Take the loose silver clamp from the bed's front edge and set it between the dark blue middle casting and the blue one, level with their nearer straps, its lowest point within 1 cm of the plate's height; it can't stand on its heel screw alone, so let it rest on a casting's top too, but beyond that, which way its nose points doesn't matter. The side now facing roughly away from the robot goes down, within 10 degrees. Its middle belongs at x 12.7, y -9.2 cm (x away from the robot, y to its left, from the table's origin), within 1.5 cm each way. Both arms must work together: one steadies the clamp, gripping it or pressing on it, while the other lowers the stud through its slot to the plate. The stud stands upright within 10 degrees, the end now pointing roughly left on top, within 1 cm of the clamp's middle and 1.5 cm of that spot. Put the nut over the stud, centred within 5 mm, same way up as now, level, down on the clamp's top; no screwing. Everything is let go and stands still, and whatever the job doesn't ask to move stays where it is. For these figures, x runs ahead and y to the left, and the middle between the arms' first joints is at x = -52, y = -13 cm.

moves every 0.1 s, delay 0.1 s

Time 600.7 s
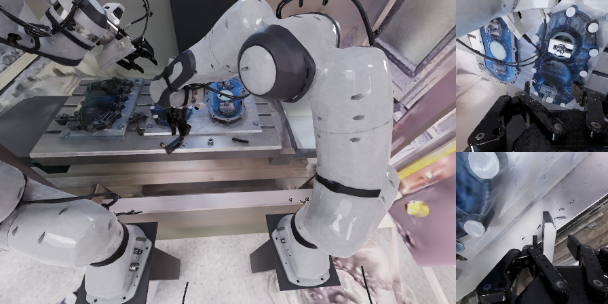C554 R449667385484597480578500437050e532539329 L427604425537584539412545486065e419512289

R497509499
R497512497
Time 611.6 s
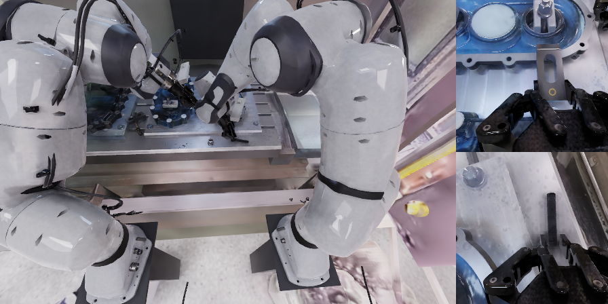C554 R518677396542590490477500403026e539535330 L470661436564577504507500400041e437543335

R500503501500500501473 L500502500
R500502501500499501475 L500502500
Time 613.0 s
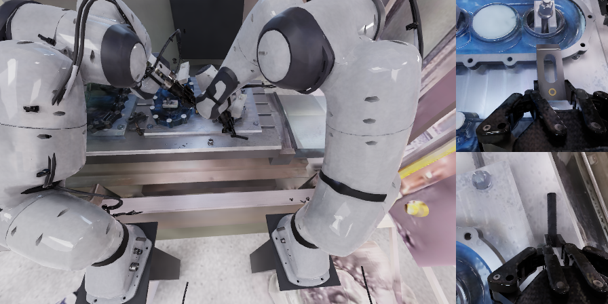C554 R517670398536593491478499403014e543531327 L470661437564576505507500400041e437543335

R487473509502496526490 L499502499
R477475514502496529490 L499502499
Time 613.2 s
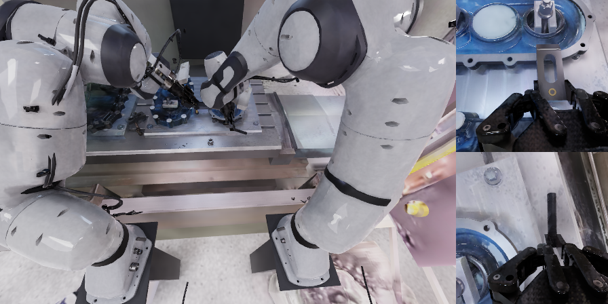C554 R514662401520598493480497402014e549526323 L470661437564576505507500400041e437543335

R470468518501496529490 L499502499
R464462523501495528490 L499502499
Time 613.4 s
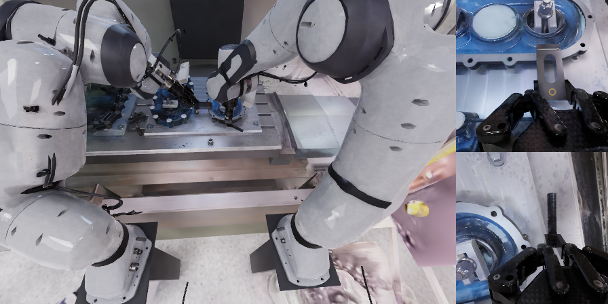C554 R510657404500600496484496401014e554523321 L470661437564576505507500400041e437543335

R464463523501495527490 L499502499
R465467522502496528490 L499502499
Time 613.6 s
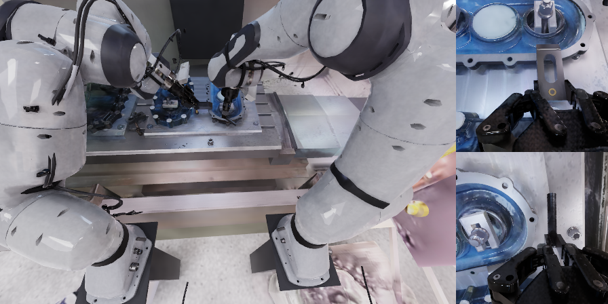C554 R502649409481598497488494401014e557522321 L470661437564576505507500400041e437543335

R467468521502496529490 L499502499
R469473523502495529490 L499502499
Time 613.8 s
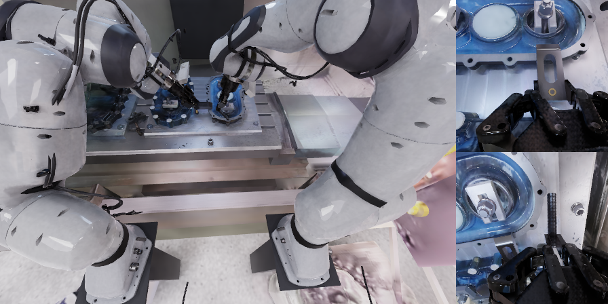C554 R495642414462592498492494400014e560522322 L470661437564576505507500400041e437543335

R468475525501495529490 L499502499
R469483530502495530490 L499502499
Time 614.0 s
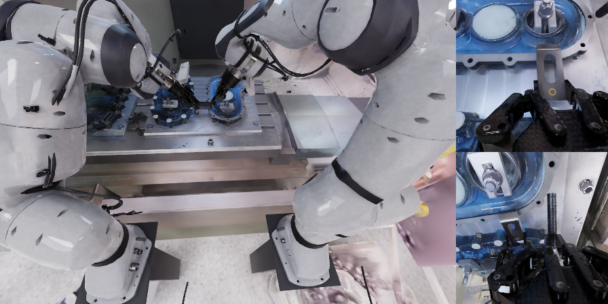C554 R489637419444583497497495400014e562523325 L470661437564576505507500400041e437543335

R473490532502495530490 L499502499
R477499532502496527490 L499502499
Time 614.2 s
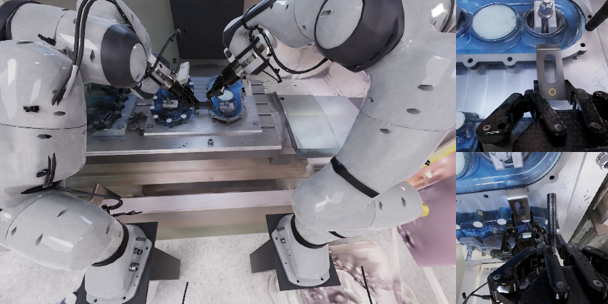C554 R483634425428569496501496400014e564528332 L470661437564576505507500400041e437543335

R480503531502496525490 L499502499
R485502523502497518490 L499502499
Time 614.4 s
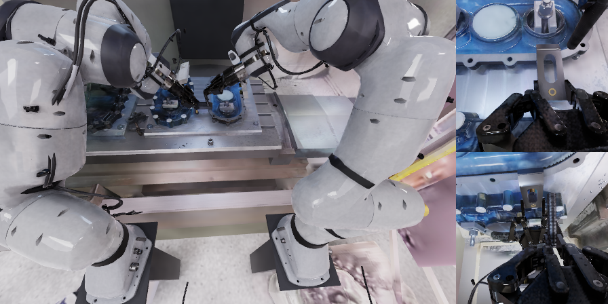C554 R480635432416555495505498400014e567535340 L470661437564576505507500400041e437543335

R491501516501498512490 L499502499
R495498507501499504490 L499502499
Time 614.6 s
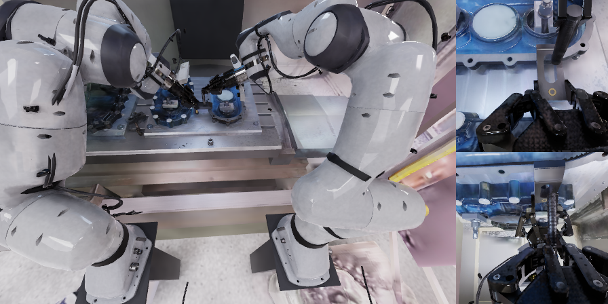C554 R477636436411545494507499400014e569541346 L470661437564576505507500400041e437543335

R496495501 L499502499
R499497499 L499502499
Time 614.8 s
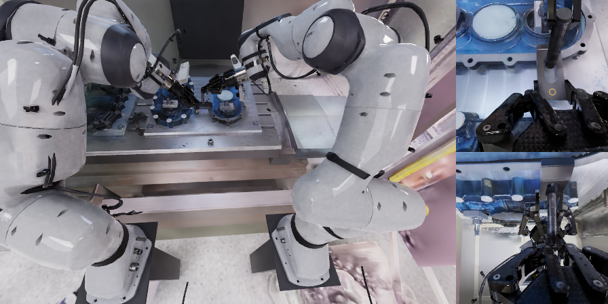C554 R476636437410542493507500400014e570543348 L470661437564576505507500400041e437543335

R500498499 L499502499
R500498499 L499502499
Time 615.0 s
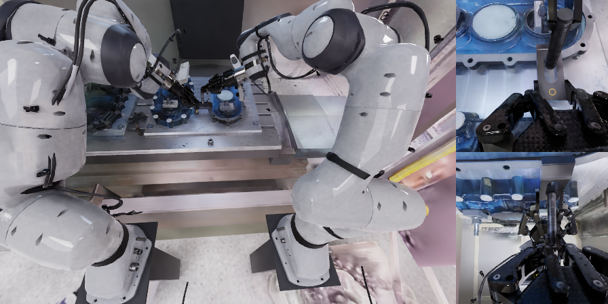C554 R476636437410543494507500400014e569543348 L470661437564576505507500400041e437543335

R500498499 L499502499
R500498499 L499502499
L499502499
L499502499
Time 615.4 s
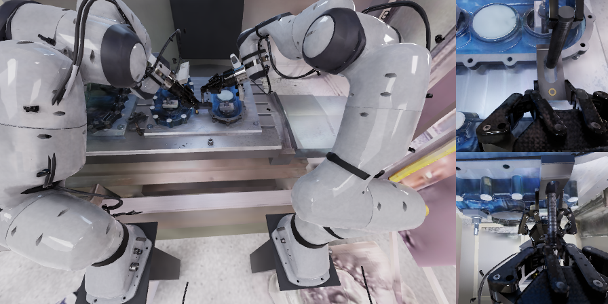C554 R476636437410543493507500400014e569543347 L470661437564576505507500400041e437543335

L499502499
L499502499
R500502500 L499502499
R499504499 L499502499
R499507499 L499502499
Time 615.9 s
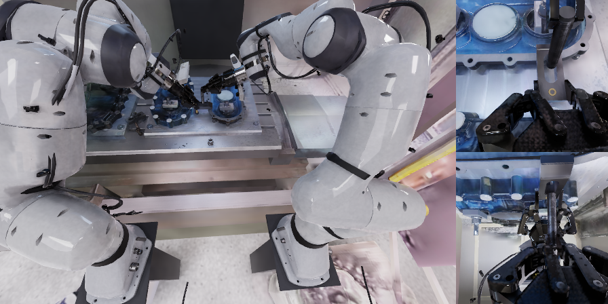C554 R476636437410543493507500400014e570543347 L470661437564576505507500400041e437543335

R499509501 L499502499
R500509502 L499502499
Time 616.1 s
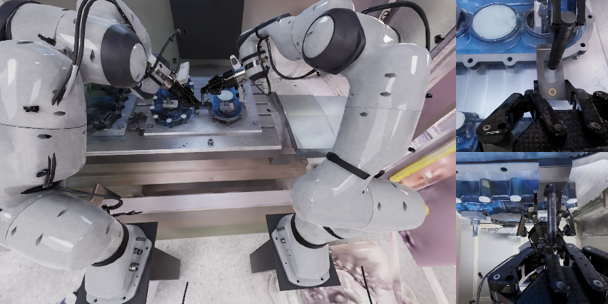C554 R476637436410543493508500400014e570543348 L470661437564576505507500400041e437543335

R499508502 L499502499
R499508501 L499502499
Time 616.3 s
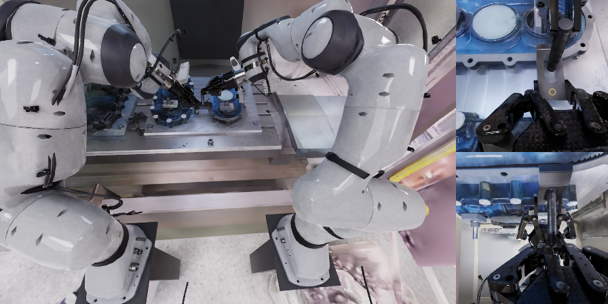C554 R476639437410543493507500400014e570544348 L470661437564576505507500400041e437543335

R499509501 L499502499
R499508502 L499502499
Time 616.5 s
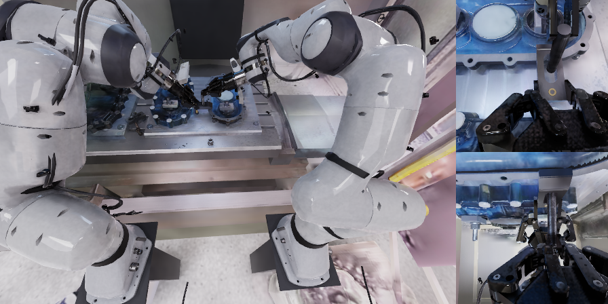C554 R476640436410543493508500400014e570545349 L470661437564576505507500400041e437543335

R499508502 L499502499
R499508502 L499502499
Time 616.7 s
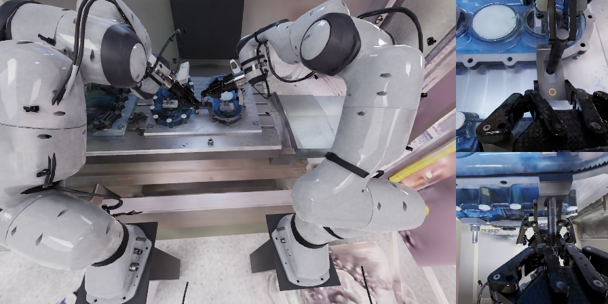C554 R476642437410543493508500400014e570545350 L470661437564576505507500400041e437543335

R499509501 L499502499
R499509501 L499502499
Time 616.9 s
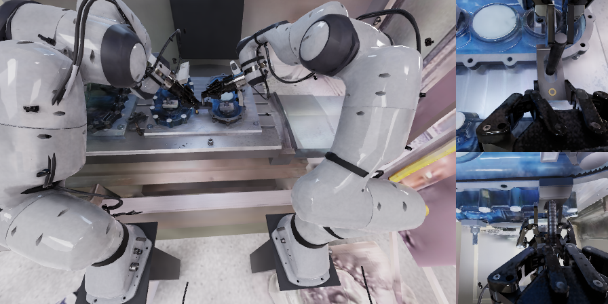C554 R476643437410543493508500400014e570546350 L470661437564576505507500400041e437543335

R499508502 L499502499
R499508502 L499502499
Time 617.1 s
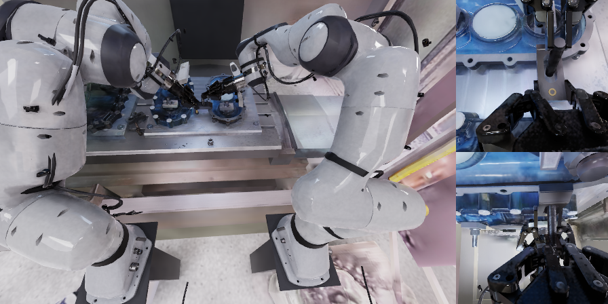C554 R476645436410543493508500400014e570547351 L470661437564576505507500400041e437543335

R499508502 L499502499
R499509501 L499502499
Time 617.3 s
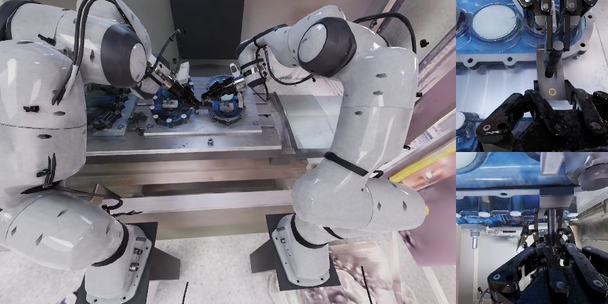C554 R476646437410543493507500400014e570548351 L470661437564576505507500400041e437543335

R499509501 L499502499
R499509502 L499502499
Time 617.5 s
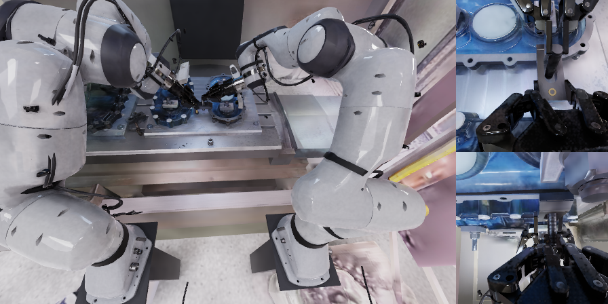C554 R476648436410543493508500400014e570549352 L470661437564576505507500400041e437543335

R499509502 L499502499
R499508502 L499502499
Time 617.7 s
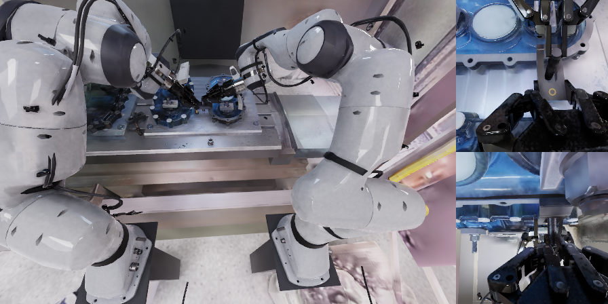C554 R476649436410543493508500400014e570550352 L470661437564576505507500400041e437543335

R500508501 L499502499
R500508502 L499502499
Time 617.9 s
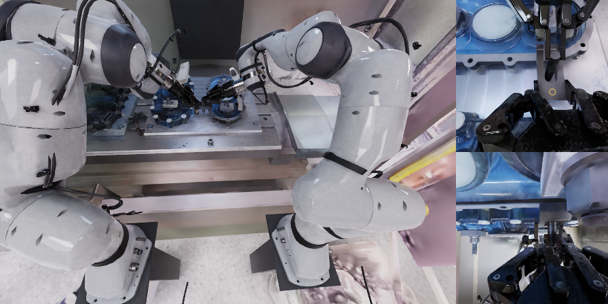C554 R476651436410543493508500400014e570550353 L470661437564576505507500400041e437543335

R499509502 L499502499
R499508502 L499502499
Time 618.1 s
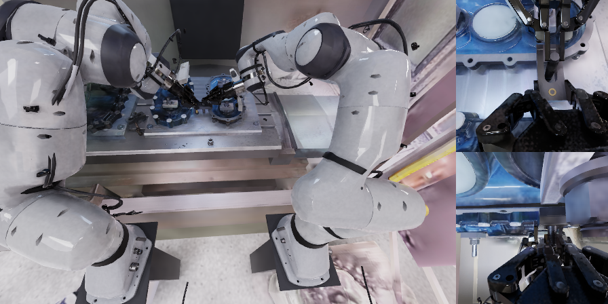C554 R476652437410543493508500400014e570551353 L470661437564576505507500400041e437543335

R499507501 L499502499
R499504501 L499502499
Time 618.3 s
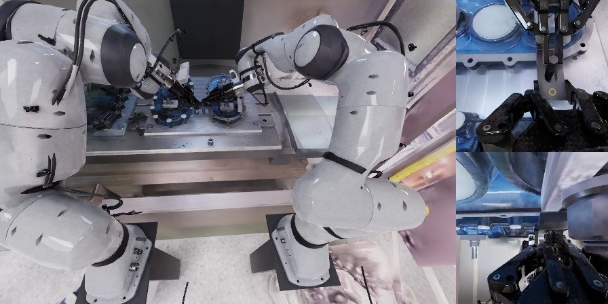C554 R476653436410543493508500400014e569552354 L470661437564576505507500400041e437543335

R499502502 L499502499
R499502502 L499502499
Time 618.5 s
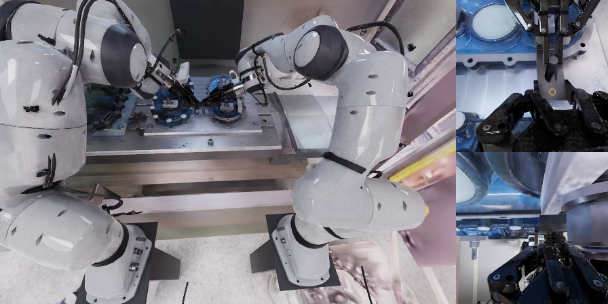C554 R476654437410542493507500400014e569552354 L470661437564576505507500400041e437543335

R499501502 L499502499
R500502501 L499502499
L499502499
L499502499
L499502499
L499502499
L499502499
R500501500500500500528 L499502499
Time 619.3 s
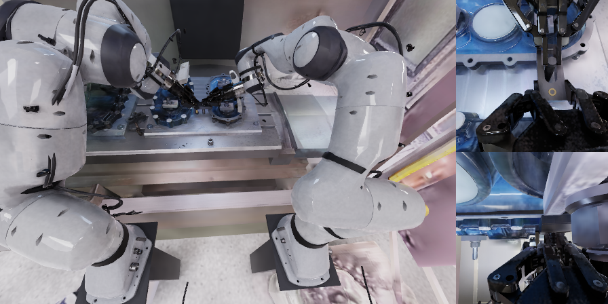C554 R476654437410542493507500400014e569553354 L470661437564576505507500400041e437543335

R500501500500500500528 L499502499
R500501500500500500528 L499502499
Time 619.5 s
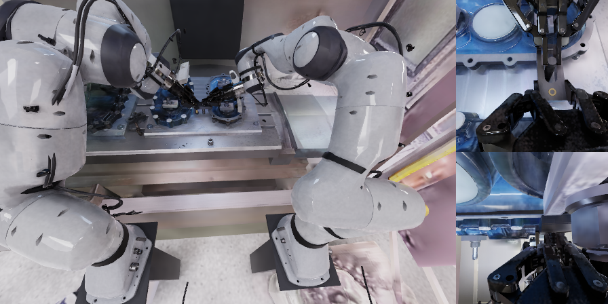C554 R476654437410542493507500400018e569553354 L470661437564576505507500400041e437543335

R500499500500500500520 L499502499
R507493500500500500511 L499502499
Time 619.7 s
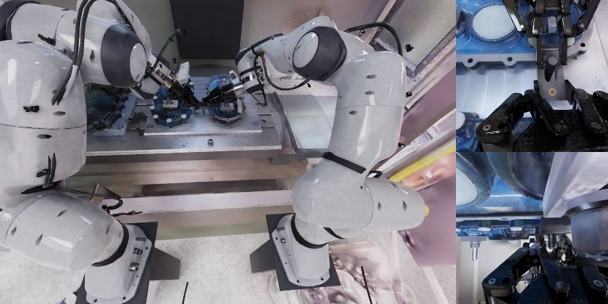C554 R476654437410542493507500400035e569553354 L470661437564576505507500400041e437543335

R513487501 L499502499
R520481496 L499502499
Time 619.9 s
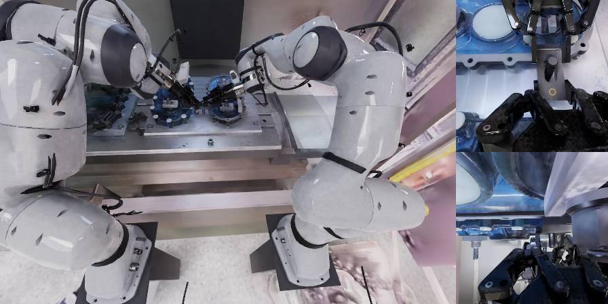C554 R477653437410542494507501400042e570552354 L470661437564576505507500400041e437543335

R521481490 L499502499
R515488480500499495500 L499502499
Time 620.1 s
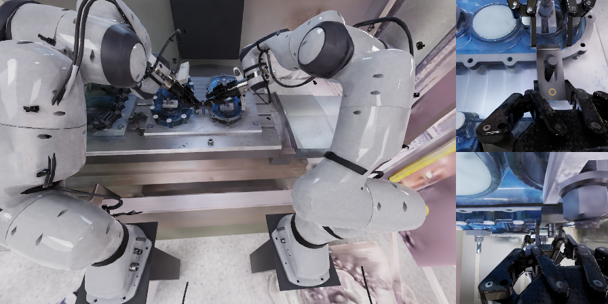C554 R482649437410542494507501400041e571549352 L470661437564576505507500400041e437543335

R510492474501498490500 L499502499
R502498460502497486500 L499502499
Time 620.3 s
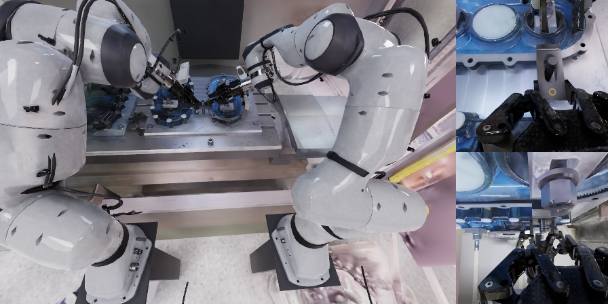C554 R485647433411546493508501400041e572544348 L470661437564576505507500400041e437543335

R500501450502496484500 L499502499
R502511441502496481500 L499502499
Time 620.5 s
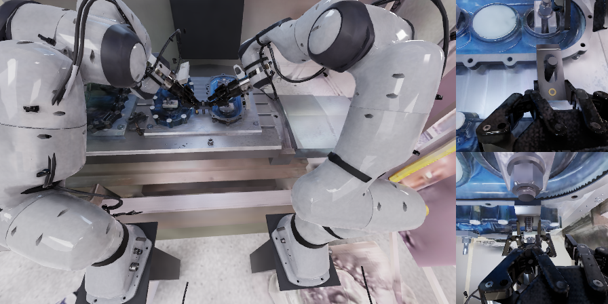C554 R484647425417555492511501401041e569537343 L470661437564576505507500400041e437543335

R504514440502496479500 L499502499
R505522442503496479500 L499502499
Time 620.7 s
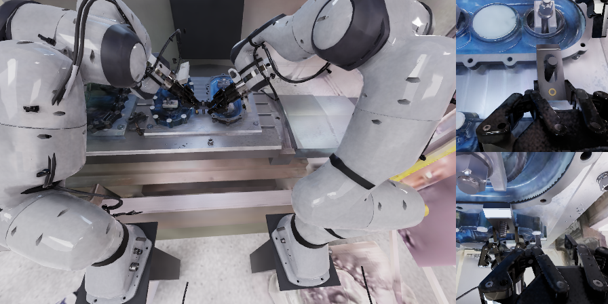C554 R485649413425566490514501401041e566530335 L470661437564576505507500400041e437543335

R508529446503496480500 L499502499
R510531458502498484500 L499502499
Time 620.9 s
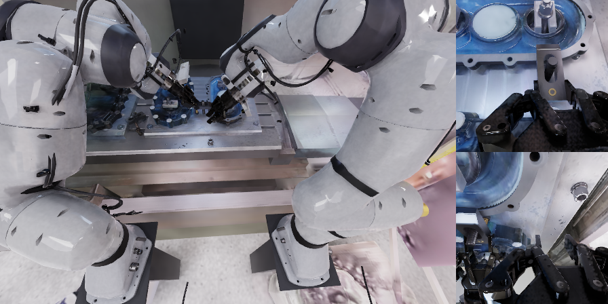C554 R485654401436576489518501402041e562526329 L470661437564576505507500400041e437543335

R509527467501498487500 L499502499
R507517480501498492500 L499502499
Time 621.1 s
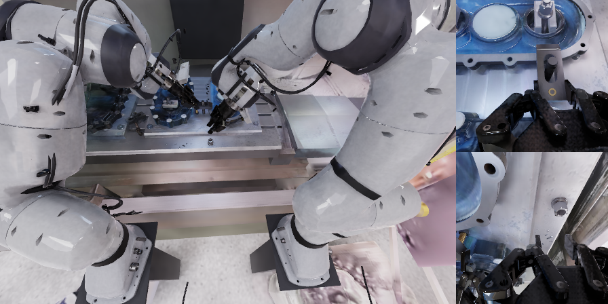C554 R487661393445583489519500402041e560525327 L470661437564576505507500400041e437543335

R505511486501499494500 L499502499
R503504495 L499502499
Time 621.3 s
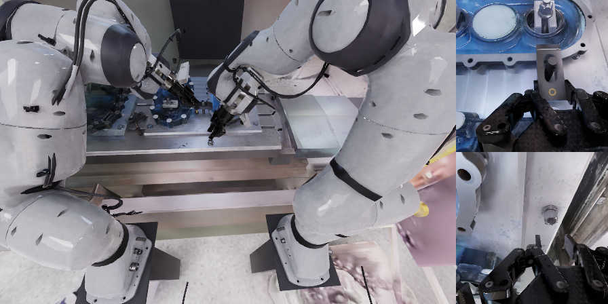C554 R488664389450586489521500402041e558525326 L470661437564576505507500400041e437543335

R502501498 L499502499
L499502499
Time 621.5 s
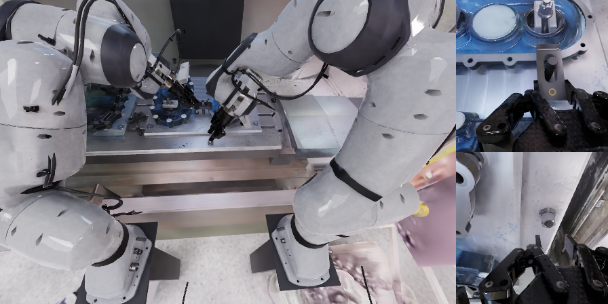C554 R488665388451586490521500402041e558525326 L470661437564576505507500400041e437543335

L499502499
L499502499
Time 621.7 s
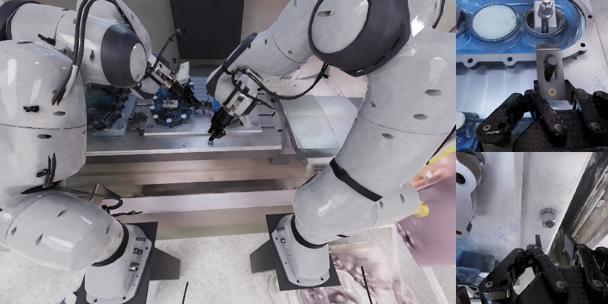C554 R488665388451587490520500402041e558525326 L470661437564576505507500400041e437543335

L499502499
L499502499
L499502499
L499502499
L499502499
R500504500500495500500 L499502499
R500509500500490500500 L499502499
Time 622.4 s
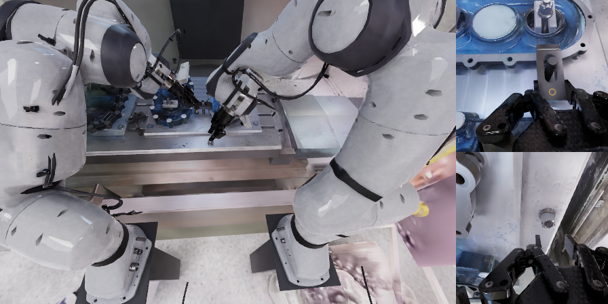C554 R488665388451587489522500402041e558525326 L470661437564576505507500400041e437543335

R499515503499486500500 L499502499
R499517504500485500500 L499502499
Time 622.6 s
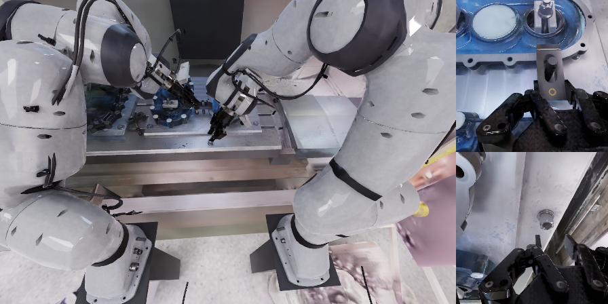C554 R488667387453587485530500405041e558526328 L470661437564576505507500400041e437543335

R499510504500491500500 L499502499
R499507502 L499502499
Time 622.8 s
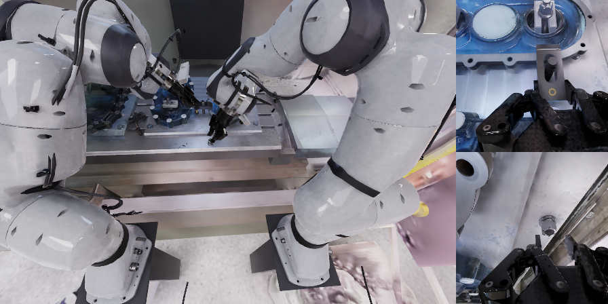C554 R488670388454587480539500408041e558528331 L470661437564576505507500400041e437543335

R499508501500499500500 L499502499
R499510501 L499502499
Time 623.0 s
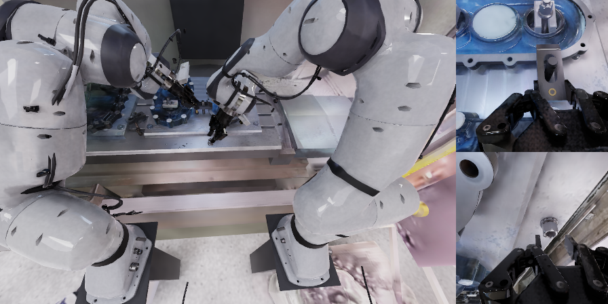C554 R488671388455587479540499408041e558529332 L470661437564576505507500400041e437543335

R499511502 L499502499
R499508502500499501500 L499502499
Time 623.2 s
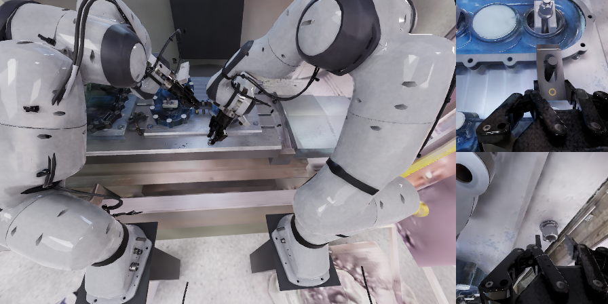C554 R488673388455587479541499409041e557530333 L470661437564576505507500400041e437543335

R499508502 L499502499
R499507502500499501500 L499502499
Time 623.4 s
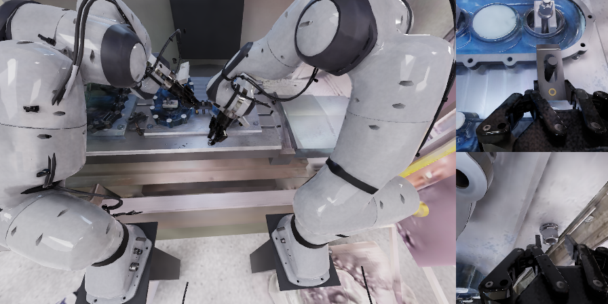C554 R488674388455587478542499409041e557531334 L470661437564576505507500400041e437543335

R499505501501499500460 L499502499
R498503501501500500460 L499502499
